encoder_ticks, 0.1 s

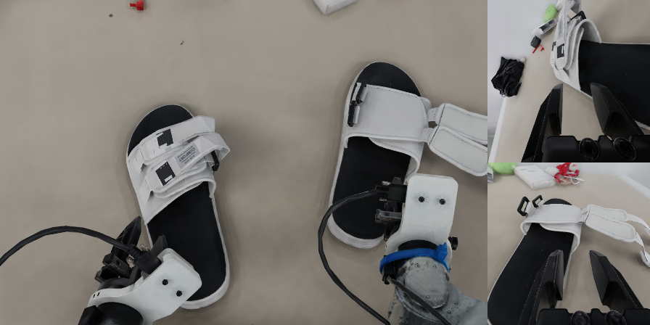R joints -17 -43 21 -26 61 29 -59, 337 -193 53, 89 -25 -39, -24 -97 8, 32. L joints -65 73 -98 -38 -50 20 57, 302 116 57, 91 -22 -36, -41 -60 -69, 30. Camera 83 28 661, 45 -4 -89, -8 -100 0
1850,1563,2289,1748,2745,2373,1376,32,1304,2882,938,1610,1475,2277,2695,30

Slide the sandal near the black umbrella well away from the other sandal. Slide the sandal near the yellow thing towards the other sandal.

1823,1571,2290,1827,2723,2352,1431,32,1301,2839,951,1687,1471,2261,2666,31
